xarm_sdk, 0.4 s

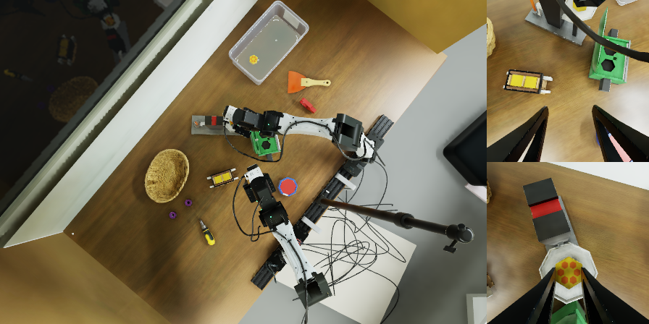R 488 -6 109, 52 19 -83, 32 -95 -1, 33. L 288 122 148, 52 -23 -82, -41 -91 0, 57. Camera 314 157 1424, 4 -5 -100, -77 -64 0
right.set_servo_cartesian([488.0, -6.0, 109.2, -179.4, -33.7, 18.6])
right.set_gripper_position(301)
left.set_servo_cartesian([288.1, 122.2, 147.8, 179.9, -34.6, -23.9])
left.set_gripper_position(522)

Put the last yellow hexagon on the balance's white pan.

right.set_servo_cartesian([488.7, -7.6, 109.1, -179.7, -33.7, 18.3])
right.set_gripper_position(527)
left.set_servo_cartesian([288.0, 122.3, 147.6, 179.8, -34.6, -23.7])
left.set_gripper_position(527)
